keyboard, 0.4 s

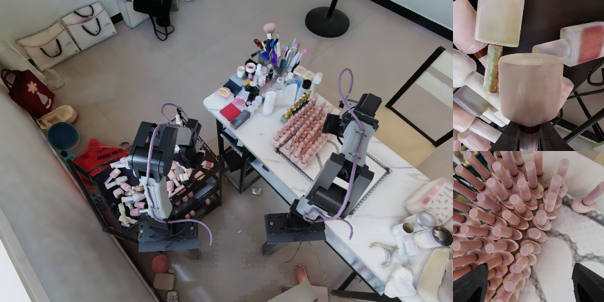R 391 796 505, 5 84 54, 96 10 -26, 64. L -155 990 436, -1 100 -5, 97 0 -26, 14. Camera 1067, -1 89 46, 100 1 0

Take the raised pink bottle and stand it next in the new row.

R> a43 r6 s25 i6 q13 j1 L> d23 r49 w3 k8 q14 l3 x14
